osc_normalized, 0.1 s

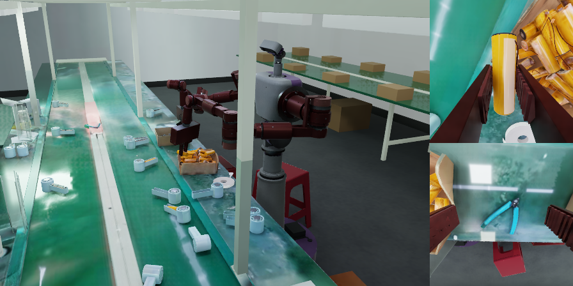R 377 -402 131, -1 -2 -100, 4 -100 2, 92. L 465 -126 126, 9 -17 -98, -89 -46 0, 21. Camera 943 1677 857, -32 -88 -34, -94 34 0

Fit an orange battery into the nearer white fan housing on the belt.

[0.000, 0.000, 0.000, 0.000, 0.000, 0.000, -1.00, 0.002, 0.004, -0.009, 0.000, 0.000, 0.000, 1.00]
